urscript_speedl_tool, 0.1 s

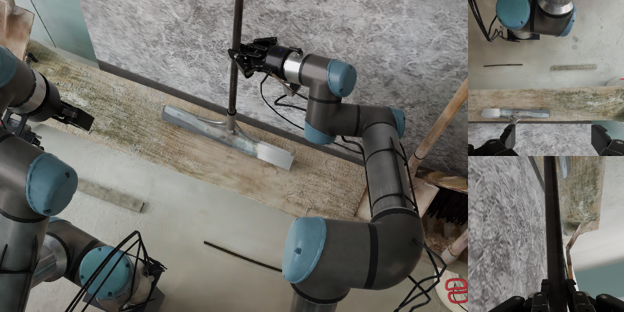R 6 1210 736, -76 43 49, -60 -16 -78, 23. L -321 966 444, 7 98 20, -93 -1 38, 87. Camera 1994, 0 94 35, 100 0 0

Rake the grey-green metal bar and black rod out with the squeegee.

speedl(in_tool([0.006, -0.008, 0.003, 0.00, 0.01, 0.04]), a=5) # right
rq_move(255) # right
speedl(in_tool([0.000, 0.000, 0.000, 0.00, 0.00, 0.00]), a=5) # left
rq_move(1) # left
